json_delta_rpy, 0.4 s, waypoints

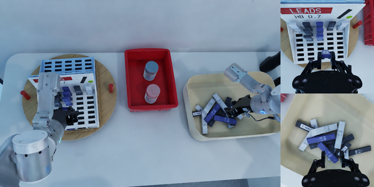R 536 -197 122, 26 9 -96, 61 -79 9, 31. L 503 350 196, 59 -3 -80, 1 -100 4, 19. Camera 300 203 868, 35 -10 -93, -3 -99 10

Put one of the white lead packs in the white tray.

{"right": {"position": {"x": 2.8, "y": -5.5, "z": -14.2}, "rotation": {"roll": -5.1, "pitch": 0.7, "yaw": -5.8}}, "left": {"position": {"x": 16.8, "y": 6.9, "z": -10.7}, "rotation": {"roll": 0.9, "pitch": 3.5, "yaw": 2.2}, "grip": 0.10}}
